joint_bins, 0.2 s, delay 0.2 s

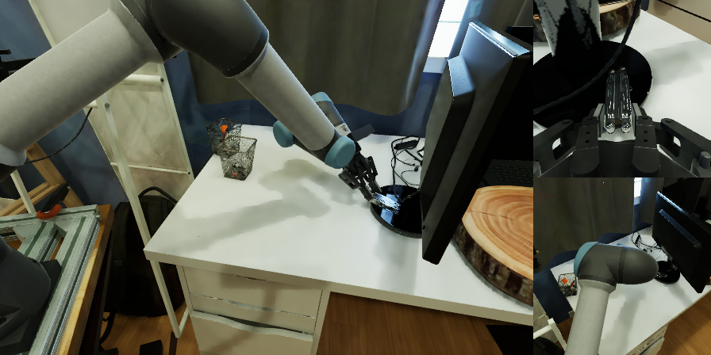R joints -163 -27 73 -145 -140 77, 759 174 41, 32 -70 -64, -91 -43 0, 30. Camera 320 -319 480, 23 80 -56, 96 -28 1

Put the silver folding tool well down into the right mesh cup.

135 113 137 143 133 140 0
